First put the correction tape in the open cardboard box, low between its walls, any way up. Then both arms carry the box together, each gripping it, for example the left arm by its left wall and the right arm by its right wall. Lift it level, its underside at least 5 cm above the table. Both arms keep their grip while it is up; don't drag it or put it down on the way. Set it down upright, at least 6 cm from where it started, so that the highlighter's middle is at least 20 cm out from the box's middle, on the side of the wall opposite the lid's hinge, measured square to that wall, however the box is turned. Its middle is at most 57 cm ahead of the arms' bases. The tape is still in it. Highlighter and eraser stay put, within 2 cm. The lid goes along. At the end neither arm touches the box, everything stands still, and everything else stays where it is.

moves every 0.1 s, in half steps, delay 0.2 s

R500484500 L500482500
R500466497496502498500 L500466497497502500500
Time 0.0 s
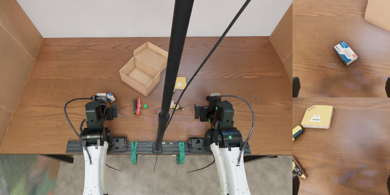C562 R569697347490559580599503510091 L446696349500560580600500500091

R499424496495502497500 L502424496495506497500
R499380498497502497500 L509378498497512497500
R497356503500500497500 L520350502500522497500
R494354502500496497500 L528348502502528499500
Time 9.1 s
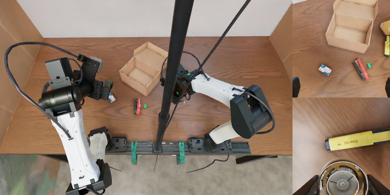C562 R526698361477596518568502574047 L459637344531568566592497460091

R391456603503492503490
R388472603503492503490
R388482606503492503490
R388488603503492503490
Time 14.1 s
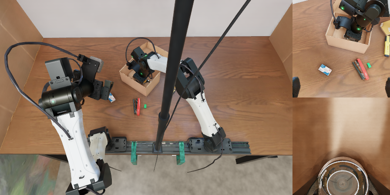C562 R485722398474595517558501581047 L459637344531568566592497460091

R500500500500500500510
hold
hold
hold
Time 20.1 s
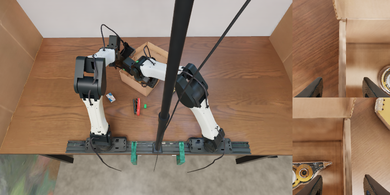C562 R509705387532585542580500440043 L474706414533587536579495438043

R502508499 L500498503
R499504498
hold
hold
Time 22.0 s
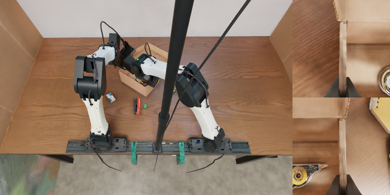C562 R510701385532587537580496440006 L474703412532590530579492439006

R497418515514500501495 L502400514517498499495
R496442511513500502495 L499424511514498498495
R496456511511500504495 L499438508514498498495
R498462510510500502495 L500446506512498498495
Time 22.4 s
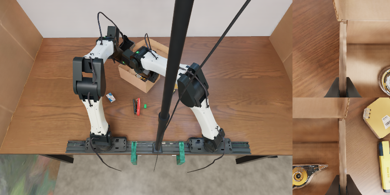C562 R510692386533587538580496440006 L474694413533589531579492439006

R496464508510500502495 L500446506512498498495
R496464508510498502495 L500446506512498498495
R496464508510500502495 L500448506512498498495
R499468508508500504495 L500454506512498498495
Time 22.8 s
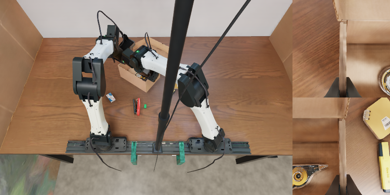C562 R510691386533586538580496440006 L474693413533589532579493439006

R500478506505500503495 L500466503510500499495
R497492500 L500482500
R496502498 L503496500
R497506497 L503500500
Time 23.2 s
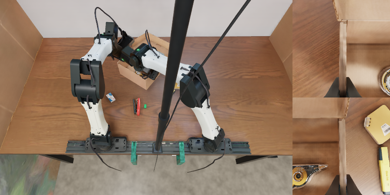C562 R510687387533584543581499441006 L473688414533587536580495440006

R497506497
R497506497
R497506497
R497506497
R497504497
R497504497
R497504497
R499504498
R503504510498496501495 L501502504499496498495
R508502522498490501495 L499502508500490500495
R518504545497478500495 L497502518500478500495
R526504565499468498495 L497502524499468498495
R534502574496460495495 L501504526496462495495
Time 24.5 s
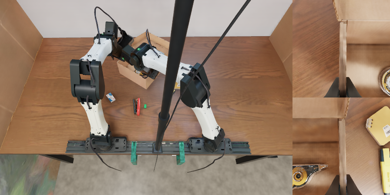C562 R509687390530585544583500444006 L472687416530587539582498443006

R539500577496458493495 L506506526495460494495
R540502579497456490495 L512510527495458494495
R540510579497456490495 L514520525492458494495
R538514578495456488495 L515528524491458492495
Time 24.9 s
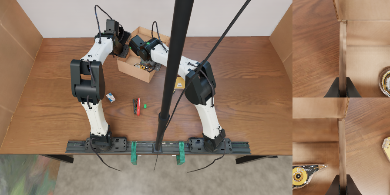C562 R511686404517586549592504462006 L469684421520586547592501461006

R535518578495456488495 L515530524491458492495
R529520580497456487495 L512534524491456492495
R521524587498454488495 L506534526492454494495
R516544586497454487495 L504550523490452495495
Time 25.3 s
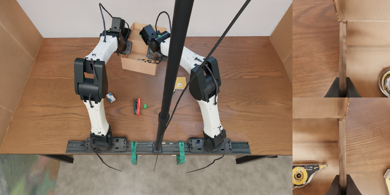C562 R515684416506586551598504481006 L471683425512585551598499479006

R513558583497454490495 L504564523490454495495
R509556558497466490495 L503562516490464495495
R507568536498476488495 L503574510490474495495
R505570525498484488495 L502576509492482494495
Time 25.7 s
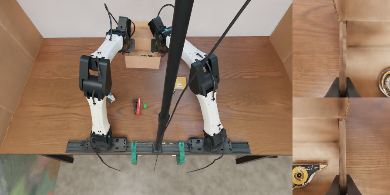C562 R517689429495586551600505501006 L472687428501586551600500498006

R504574515498488488495 L498580504492484494495
R506588500494490487495 L499596493486488493495
R506592492491492486495 L500600487485488494495
R507588489490494488495 L498594486484490493495
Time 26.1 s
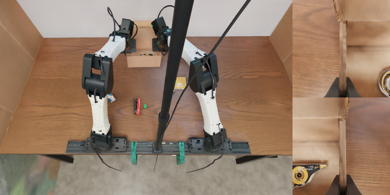C562 R517692433493584554600505506005 L472690431499584555600500502006

R507580489491494486495 L498586486485490494495
R507572489491494486495 L500580487485490494495
R507566489491496486495 L500574487485490494495
R507566489491496486495 L498574488486490493495
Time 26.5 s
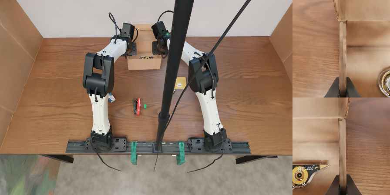C562 R517697433493584554600505506005 L472696431499584554600500503006

R507568489492496488495 L498576488488490495495
R507572489492496488495 L497578487488492495495
R508568488491496486495 L498574486485492494495
R508562488491496486495 L498568486485492494495
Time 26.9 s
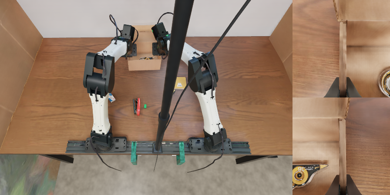C562 R517699434493584554600504507005 L472698431499584554600499503006

R508556488492496488495 L497562487486492496495
R508554488492496488495 L497560487486492496495
R507554486492496488495 L497560487486492496495
R507552486492496488495 L498558488488492495495
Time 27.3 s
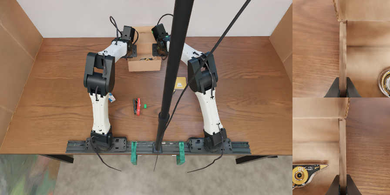C562 R517700434493584553600505507005 L472699431499584554600499503006

R507544489492496488495 L498550488489492496495
R505528493497496490495 L494532492492492496495
R503512497499498493495 L493512498497494497495
R502512496498498494495 L495510497
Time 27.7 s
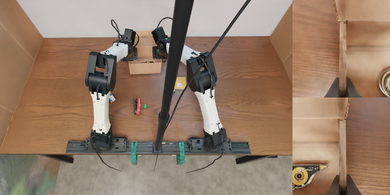C562 R518705433494586551600503507005 L473705429500587549600497504006

R502512496 L497508497
R502510496 L496506498
R502510496 L497506500
R499510496 L497506500
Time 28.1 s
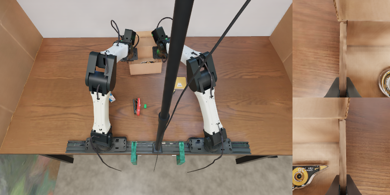C562 R518705433495586551600501508005 L473706429501587549600496506006

R499510496 L497504500
R500510497 L497504500
R500508497 L497504500
R500508497 L497504500
R499508498 L497504500
R499508498 L497504500
R499506498 L497504500
R499506498 L497504500
R499506498 L499504498
R499506498
R499508498 L499504498
R499506498 L499504498
R499506498
R499506498500500500540 L499504498498500501540
R499506498500500500540 L499502498498500501540
R500500497500500500526 L497500497498504504526
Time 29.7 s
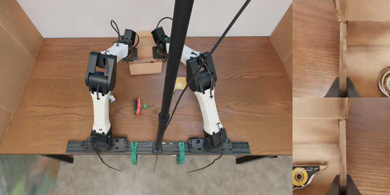C562 R518707432496586551600500508019 L473706429501587549600495507019

R502466509507502505500 L498484501502506506500
R502460512508502506500 L498482501504508505500
R502460512508502506500 L498482501504506505500
R503462510507502505500 L500482500503506503500
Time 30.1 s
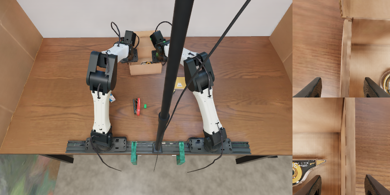C562 R518712431497588547600498509045 L473709429500588548599495509045

R501454510507502505500 L498472501
R499446508507502505500 L500464503
R496422511508500506500 L501440504
R493398516511500507500 L502412512509500498500
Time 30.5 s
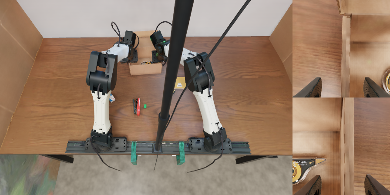C562 R519712429498589546600497509045 L473710427499589545600497506045

R492376515515500508500 L506386516513500497505
R491366511516500510500 L509370516517500496505
R494368487515500508518 L510372494517500496516
R495374470512502508518 L511378473516500497514
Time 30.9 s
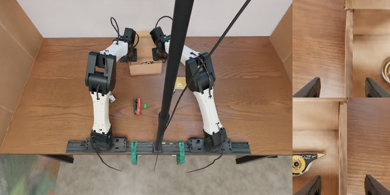C562 R519702428499589545600497509045 L472701425499590543600498506050

R499382446511502507528 L515388450513500497526
R497396429510502505520 L516400432509498498520
R498424433505502503517 L518430435506500498517
R500446448505502503508 L518454450505498496508
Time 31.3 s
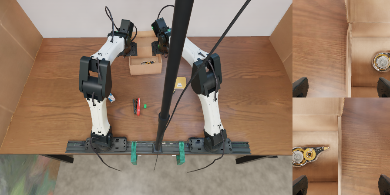C562 R519685421497587549600499510083 L471684418499588547600498506082

R502472472 L512476471
R502486487 L510490484
R500488497 L509494492
R499488498 L510494494
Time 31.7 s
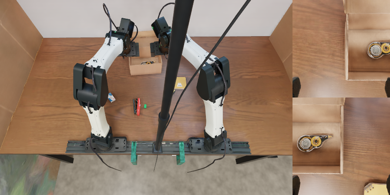C562 R519680415496587549600499510090 L472678413499587549600498506090

R499488498 L510494494
R499488498 L509492495
R497486500 L505494496
R497486500 L502494499
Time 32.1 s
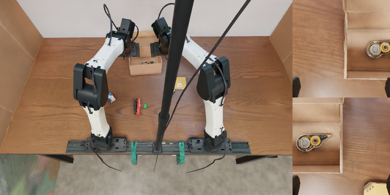C562 R520680415497587549600499509090 L473678412499587549600497507090

R498490501
R498496501
hold
hold
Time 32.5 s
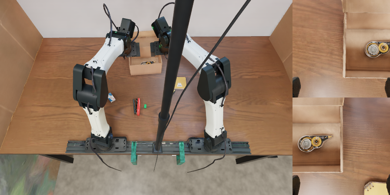C562 R519678415496586550600500509090 L473677412500587549600496507090

hold
hold
hold
hold
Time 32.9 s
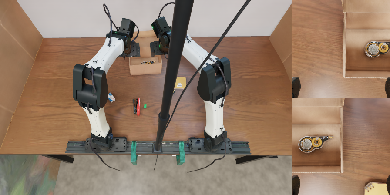C562 R519678415496586551600500508090 L473677412500587549600496507090

hold
hold
hold
hold
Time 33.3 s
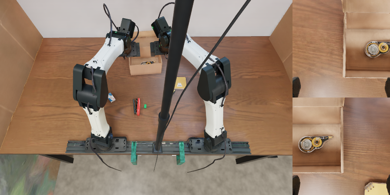C562 R519678415496586551600500509090 L473677412500587549600496507090

hold
hold
hold
hold
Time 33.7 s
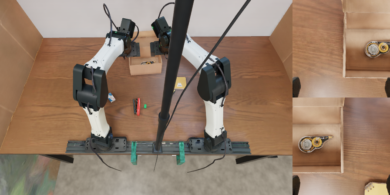C562 R519678415496586551600500509090 L473677412500587549600496507090

done
